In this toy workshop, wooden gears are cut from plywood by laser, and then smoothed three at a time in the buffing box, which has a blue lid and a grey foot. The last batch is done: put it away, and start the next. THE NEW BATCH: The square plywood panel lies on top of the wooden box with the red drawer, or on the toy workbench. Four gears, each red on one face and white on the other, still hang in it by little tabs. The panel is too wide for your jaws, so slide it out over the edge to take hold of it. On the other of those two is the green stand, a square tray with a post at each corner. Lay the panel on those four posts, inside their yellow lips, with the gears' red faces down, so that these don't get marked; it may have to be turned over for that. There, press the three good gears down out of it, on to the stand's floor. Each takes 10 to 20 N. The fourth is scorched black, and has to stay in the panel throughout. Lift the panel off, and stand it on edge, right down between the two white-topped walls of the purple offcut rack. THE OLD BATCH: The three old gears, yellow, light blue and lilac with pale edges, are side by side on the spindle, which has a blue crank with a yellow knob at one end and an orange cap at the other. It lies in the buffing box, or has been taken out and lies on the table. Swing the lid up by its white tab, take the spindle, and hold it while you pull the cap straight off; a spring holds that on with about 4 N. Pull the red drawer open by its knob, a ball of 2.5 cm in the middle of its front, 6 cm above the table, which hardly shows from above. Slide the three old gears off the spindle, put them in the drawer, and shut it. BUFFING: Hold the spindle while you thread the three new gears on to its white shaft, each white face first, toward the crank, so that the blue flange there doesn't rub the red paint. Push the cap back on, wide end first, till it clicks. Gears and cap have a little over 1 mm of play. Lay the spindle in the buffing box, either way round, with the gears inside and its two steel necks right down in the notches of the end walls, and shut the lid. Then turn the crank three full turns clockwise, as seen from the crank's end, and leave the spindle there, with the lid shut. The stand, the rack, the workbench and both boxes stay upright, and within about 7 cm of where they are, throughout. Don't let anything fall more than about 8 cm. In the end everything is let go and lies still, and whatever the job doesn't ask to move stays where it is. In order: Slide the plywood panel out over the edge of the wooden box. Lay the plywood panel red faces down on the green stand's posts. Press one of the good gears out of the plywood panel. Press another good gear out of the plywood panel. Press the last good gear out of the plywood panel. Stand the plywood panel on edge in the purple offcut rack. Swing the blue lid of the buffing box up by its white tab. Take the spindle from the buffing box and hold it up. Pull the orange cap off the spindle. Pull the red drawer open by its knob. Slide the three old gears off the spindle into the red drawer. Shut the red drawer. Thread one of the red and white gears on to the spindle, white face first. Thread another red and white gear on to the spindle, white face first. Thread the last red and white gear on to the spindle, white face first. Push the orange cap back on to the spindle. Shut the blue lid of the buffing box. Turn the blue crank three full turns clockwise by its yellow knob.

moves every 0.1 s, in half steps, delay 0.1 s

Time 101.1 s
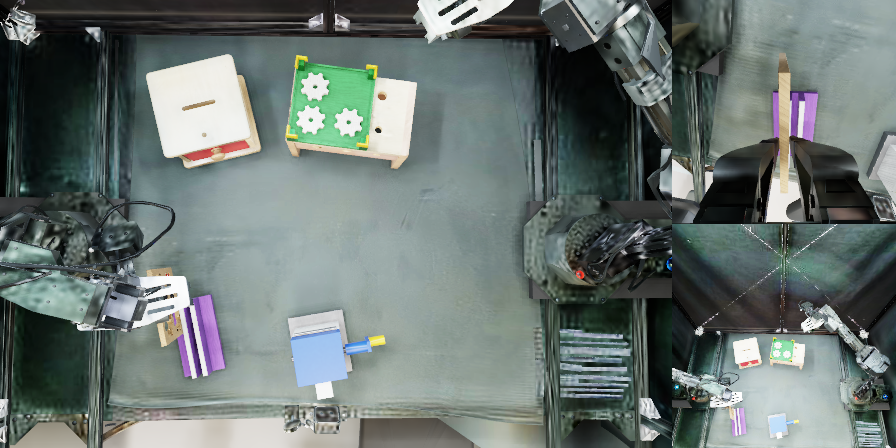C587 R534647325485598509416492447000 L433685228499599490402497479008

L499514510
L499514510
L499514510500500498493
L499510506
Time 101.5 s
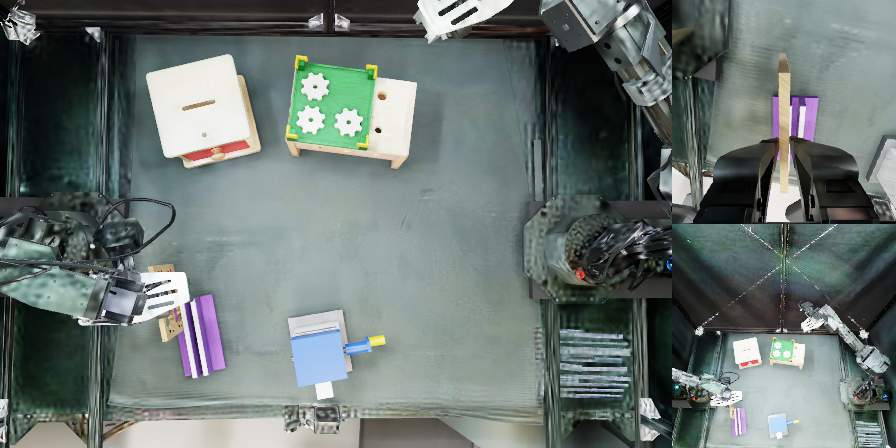C587 R534647325485598509416492447000 L433687230501599490402499479008

L499506504
hold
hold
hold
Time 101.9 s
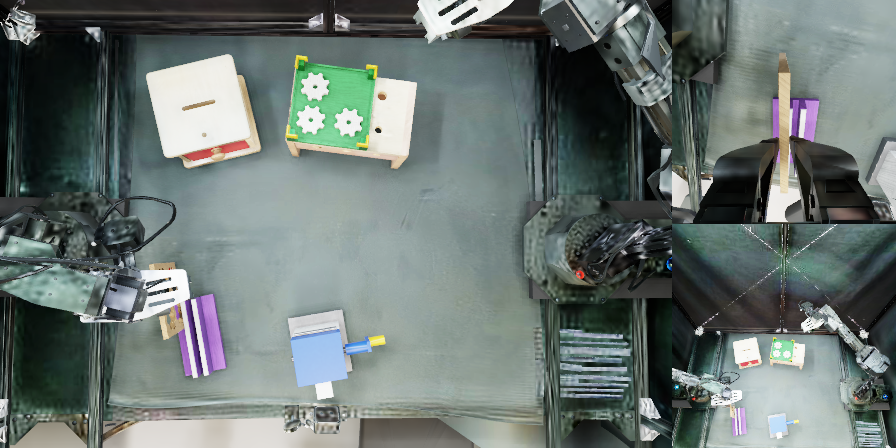C587 R534647325485598509416492447000 L433688230502599490402499479008

L499500506500502498493
L500500512501502496493
L500500516501502494493
L500500512
L499500506
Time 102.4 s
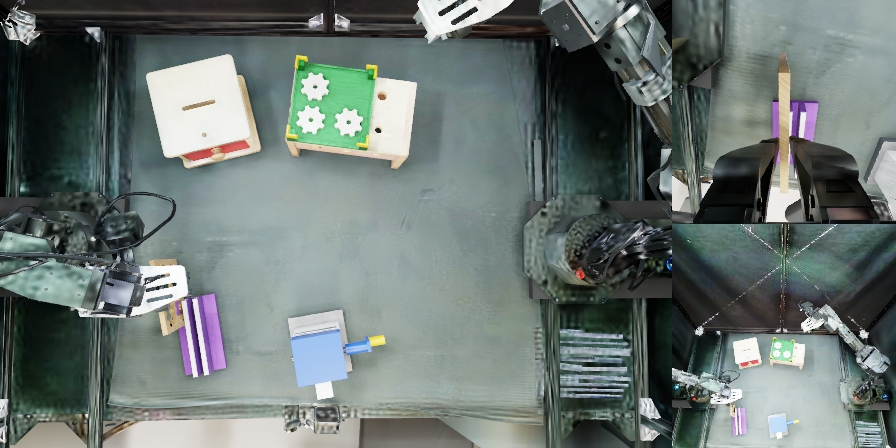C587 R534647325485598509416492447000 L433688232504599490402502481008

hold
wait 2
L504500502
L509498507
L511498507
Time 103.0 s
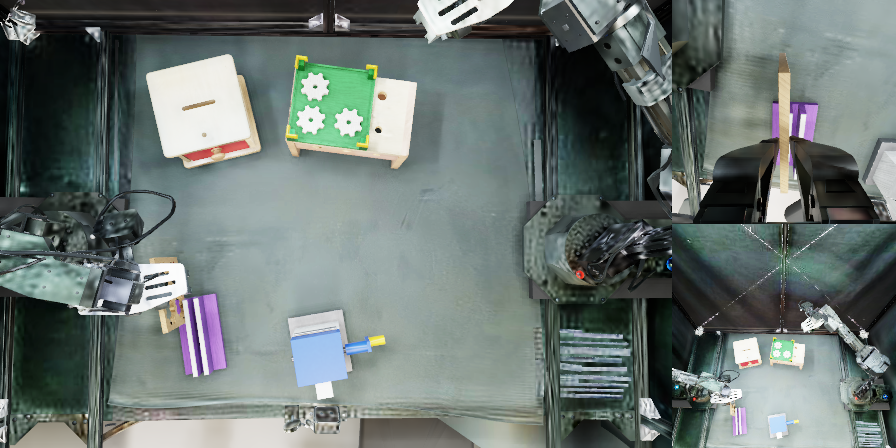C587 R534647325485598509416492447000 L433688233504599490402502481008

L509496505
L508494499
L508494497
L508494499
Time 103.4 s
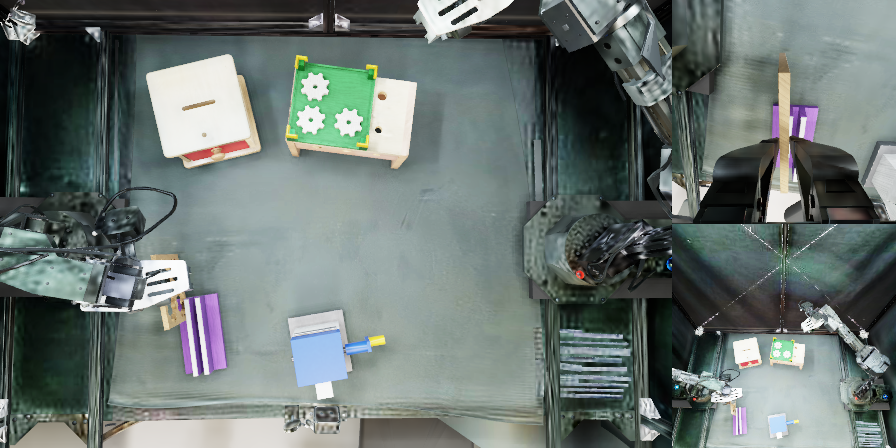C587 R534647325485598509416492447000 L434689234504599490402502481008

L508494497
L508494499
L508494497
L506494497
L508494497
L508494499
L508494497
L508494497
L508494499
L508494497
L508492499
L508492497
L506494497
L508494497
L506494497
L506494497
L506494497
L508492497
L506494497
L506494497
L508494497
L508494497
L506494497
L508492497
L506494497
L506494497
L508492497
L508494497
L508494497
L508492497
L508492497
L508494497
L508494497
L508492497
L506492497
L506494497
L508492497
L508494497
L508494497
L508492497
L506494497
L506494497
L508492497
L506494497
L506494497
L508494497
L508492497
L506494497
L506494497
L508494497
L508492497
L504494501499502496493
L501498506499502494493
L499500508499502494493
L497506508499500496493
L495510507497500496493
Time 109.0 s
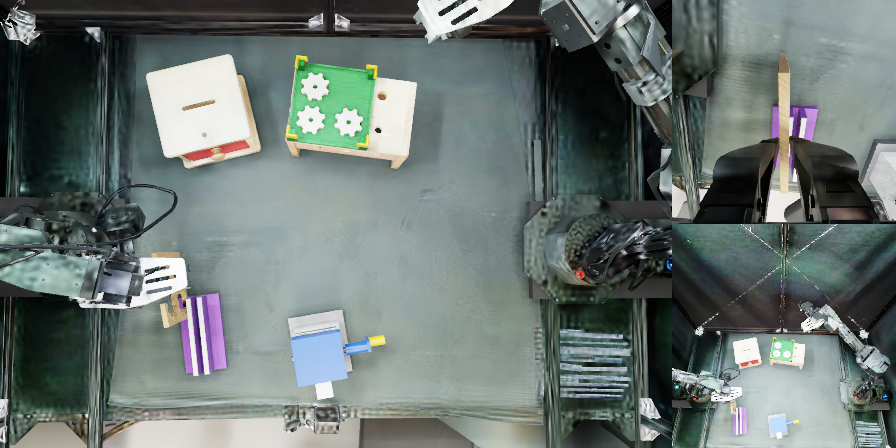C587 R534647325485598509416492447000 L434689235506599490402505482008

L497510506
L498510502
L500514500
L500516498
